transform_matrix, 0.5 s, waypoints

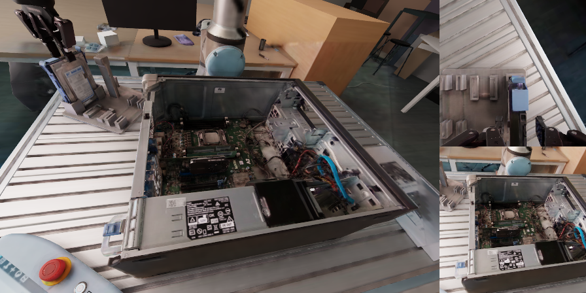R 120 -453 162, 1 -1 -100, -48 -88 0, 42. Camera 693 -158 410, -63 23 -75, 20 97 13
matrix: 0.877 -0.480 0.013 0.120 -0.480 -0.877 -0.007 -0.453 0.015 0.000 -1.000 0.162; gripper: 0.042

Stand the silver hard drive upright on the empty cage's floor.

matrix: 0.878 -0.479 0.013 0.120 -0.479 -0.878 -0.006 -0.452 0.014 -0.001 -1.000 0.153
